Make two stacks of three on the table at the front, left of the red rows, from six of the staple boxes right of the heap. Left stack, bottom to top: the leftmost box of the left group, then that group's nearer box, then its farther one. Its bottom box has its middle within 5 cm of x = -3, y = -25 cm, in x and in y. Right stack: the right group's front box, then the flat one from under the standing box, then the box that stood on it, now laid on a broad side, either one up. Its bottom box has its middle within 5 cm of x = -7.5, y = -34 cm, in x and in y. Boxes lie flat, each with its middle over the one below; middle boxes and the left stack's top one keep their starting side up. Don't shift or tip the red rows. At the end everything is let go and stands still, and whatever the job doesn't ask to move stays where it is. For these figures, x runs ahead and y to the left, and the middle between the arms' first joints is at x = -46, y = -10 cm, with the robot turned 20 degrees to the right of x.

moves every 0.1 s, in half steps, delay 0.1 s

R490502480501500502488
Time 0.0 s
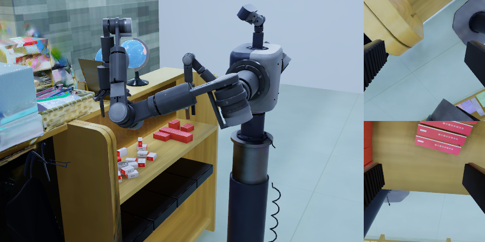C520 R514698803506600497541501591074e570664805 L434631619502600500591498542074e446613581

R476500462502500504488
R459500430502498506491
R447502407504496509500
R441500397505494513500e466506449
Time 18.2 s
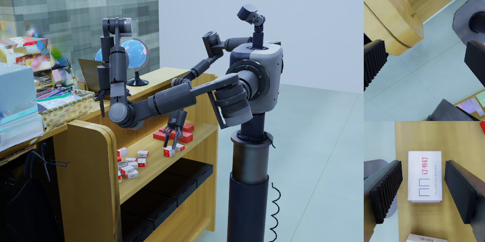C520 R484709725474587458416500554047e549603821 L434631619502600499591498542074e446613581

R536480561521514487515
R554494590535524475500
R548504580530518479500
R536510561523510486500e497490497
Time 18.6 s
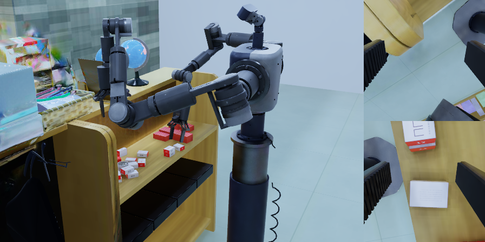C520 R493707740482596477424501565063e549593821 L434631619502600499591498542074e446613581

R520522533510506492500e498516501
R503530501
R502520499
R502506499
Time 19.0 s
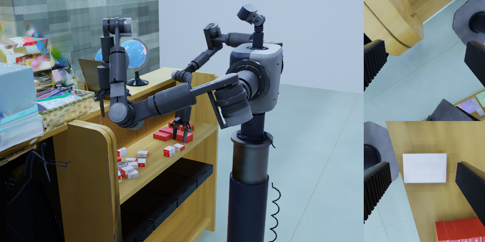C520 R496711745486598484426500568063e548593820 L434631619502600499591498542074e446613581

hold
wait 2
R500512500
R498526501500498500500
R498530496
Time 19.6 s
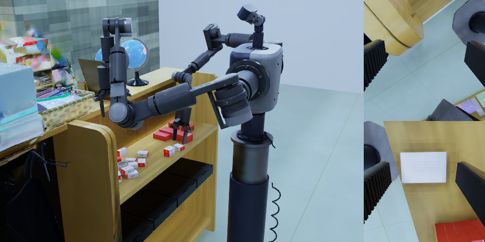C520 R496713746486598484426500568063e548594820 L434631619502600499591498542074e446613581

R498528494
R498520496
R501514497
R501508497502500499471
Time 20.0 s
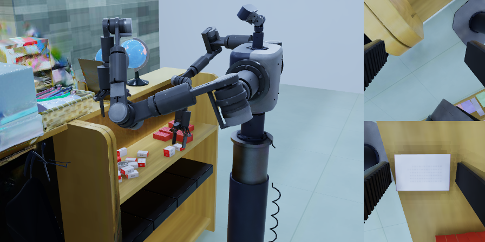C520 R495718745486598484426501567063e547597819 L434631619502600499591498542074e446613581

R499504498502500499471
R499502498500498500480
R500502500500500500490
R500500500500500500490
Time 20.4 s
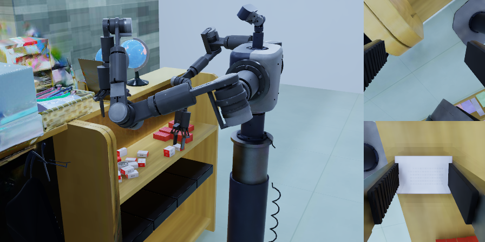C520 R495719745486598485426500567045e546598818 L434631619502600499591498542074e446613581

R502500499500500500490
hold
R500482500500504500490
R500464500500510500490
R492446490500548500490
R481434480501584502490
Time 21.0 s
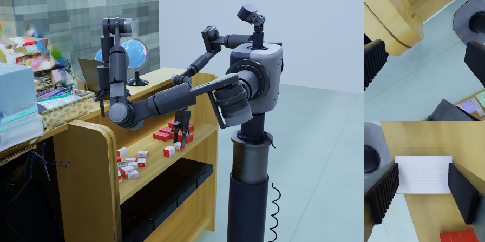C520 R495714744485598486434501575045e545595817 L434631619502600499591498542074e446613581

R474444463502590504490
R470462454501590502490e451504438
R469480446500590500490e444530426
R469492435498590501490
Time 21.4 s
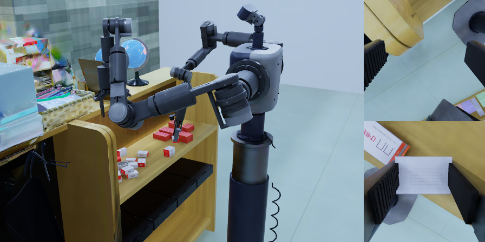C520 R490704739479598501502500600045e538590807 L434631619502600499591498542074e446613581

R470502437500574500490
R469508439500562500490
R481516458500532500490e476540447
R492522475e491538478
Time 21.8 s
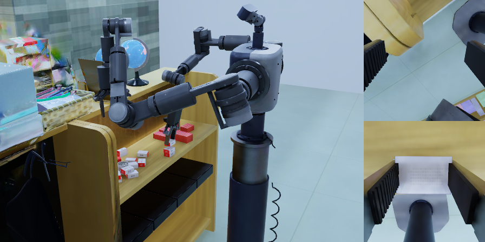C520 R483705728482598511553500585045e528595791 L434631619502600499591498542074e446613581

R501520487
R501514497
R502508499
hold
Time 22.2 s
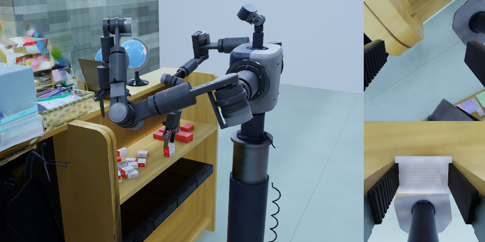C520 R483708726483598512554499584045e527600788 L434631619502600499591498542074e446613581

hold
hold
R500498500500502500518
R500496500500502500518
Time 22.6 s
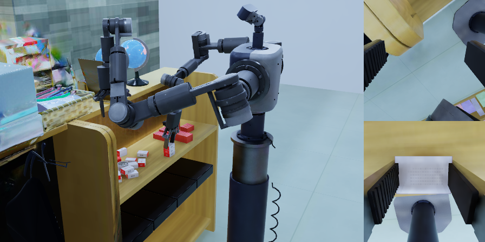C520 R483708726483598512554499584046e527600788 L434631619502600499591498542074e446613581

R500484500500500500514
R500472500
R482470488501496502479
R469474476502490504479
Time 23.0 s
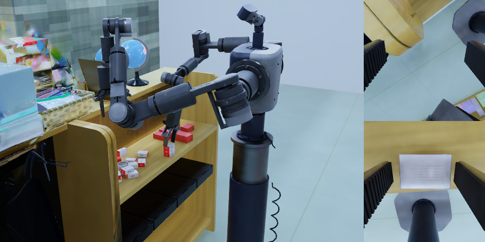C520 R483705725483598511554499584057e526599787 L434631619502600499591498542074e446613581

R441486451503470507486e487514462
R418498432504452509500e483530448
R415508418503440512500
R410512418502432514500
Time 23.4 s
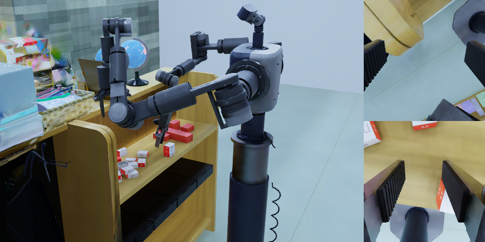C520 R468702715474596508527499596038e524601780 L434631619502600499591498542074e446613581

R412514422500432515500
R410514422498436516500e499556472
R421520433498452512500e500566463
R433530437495468504500
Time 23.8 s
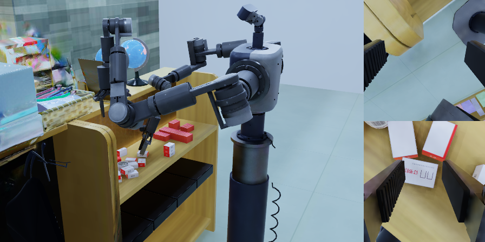C520 R448705699462592492476498597038e523608772 L434631619502600499591498542074e446613581

R456534462496484502500
R482532482
R494518491
R501506497e502514495
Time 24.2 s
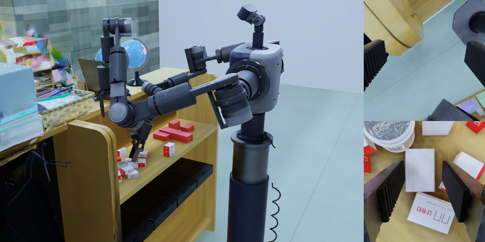C520 R440711692462591486465500594038e523616765 L434631619502600499591498542074e446613581

Re502510499
hold
hold
hold
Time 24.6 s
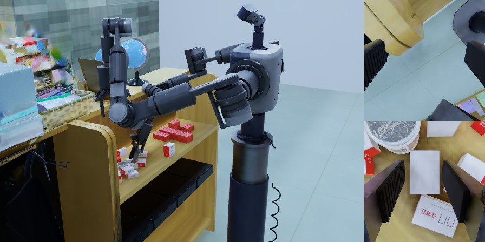C520 R440711690462591485465500594038e523617764 L434631619502600499591498542074e446613581

R498510501
R497522503
R496528500
R492526497
R494520496
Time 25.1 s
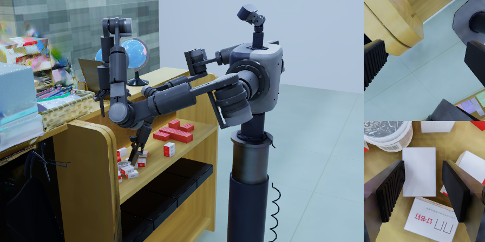C520 R439715692462591486465500594038e524620764 L434631619502600499591498542074e446613581

R497514497e505526491
R499508498500500500480e507524495
R502506495497500499480
R500502500500500500486
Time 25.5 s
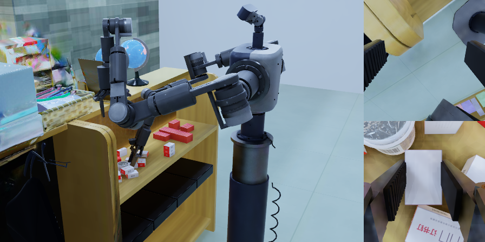C520 R438717690462591485465500594030e524623761 L434631619502600499591498542074e446613581

R500502500500500500490
R502500499500500500490
R500500500500500500490
R500502500
hold
R502480504
R500460506
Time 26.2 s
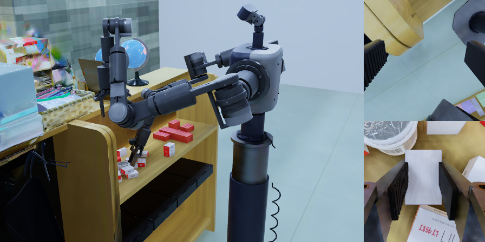C520 R438717690462591485464500593028e524623762 L434631619502600499591498542074e446613581

R511448517500518500490
R527444524500536500490
R557462533503560501490e499492513
R581482540503584501490e502514495
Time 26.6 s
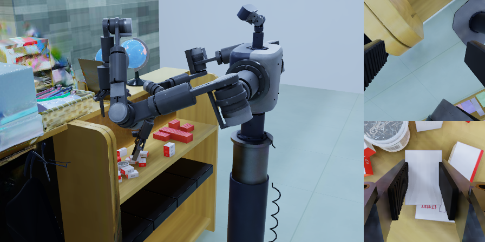C520 R443708695460592494487500599028e523619765 L434631619502600499591498542074e446613581

R597506532498590501490
R600520533501594502490
R583532522500570500490
R566538514500548500490e517558474
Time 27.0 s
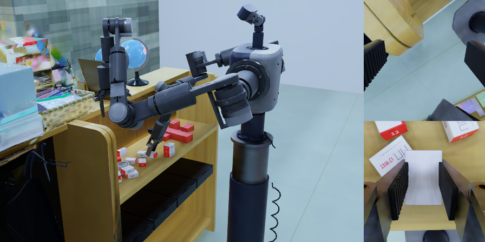C520 R462709705466591522554500584028e524623761 L434631619502600499591498542074e446613581

R539536510499526498490e518554486
R518534497498506496490
R507522501
R504514498
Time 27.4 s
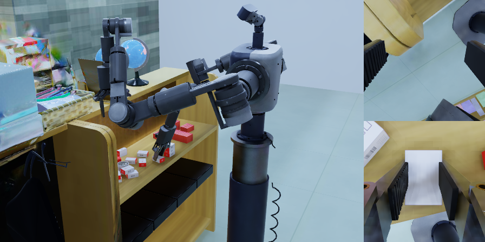C520 R470716707471592528567499574028e527631757 L434631619502600499591498542074e446613581

R502508499
Re504512500
Re504510500
hold
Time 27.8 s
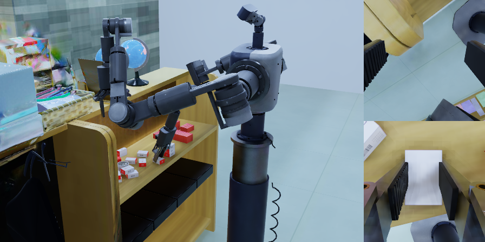C520 R470717707471591528568499574028e527633757 L434631619502600499591498542074e446613581

hold
hold
R498498501500500500518
R500498500500500500518
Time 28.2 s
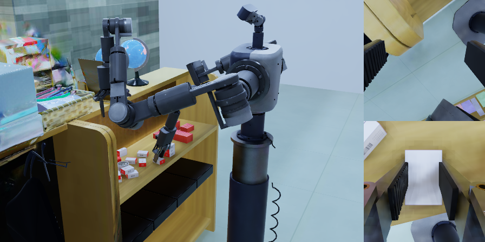C520 R470717706471591528568499574029e527633757 L434631619502600499591498542074e446613581

R500484500500500500514
R500472500
R483464494498484501521
R469460489497468499521e496490523
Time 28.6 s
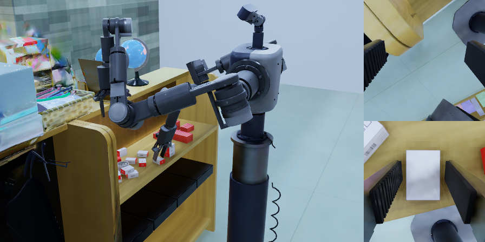C520 R470714706471592527565499576046e527632758 L434631619502600499591498542074e446613581

R453466485495440493515e500490541
R443478476493416488505
R438488486496426491500
R440498490499440492500
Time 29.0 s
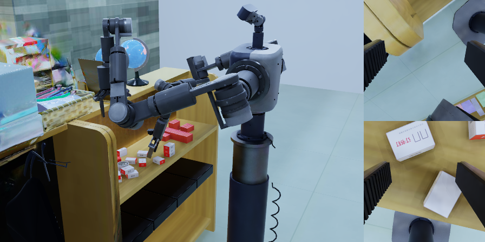C520 R460708700468594507519499598063e526629765 L434631619502600499591498542074e446613581

R459514495500470496500
R478526500e505520485
R493518499e506520489
R503508497
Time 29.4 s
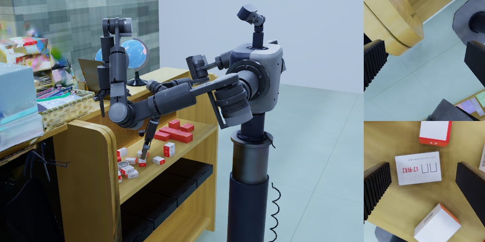C520 R452711700469595501500499600063e526628765 L434631619502600499591498542074e446613581

hold
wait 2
R498512496500488500500
R499522492500474500500
R497526497500484500500
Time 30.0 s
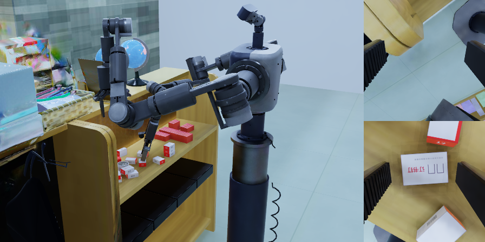C520 R452713698469595498492500600063e527630765 L434631619502600499591498542074e446613581

R493528503
R496522500
R500514500
R499508498500500500471
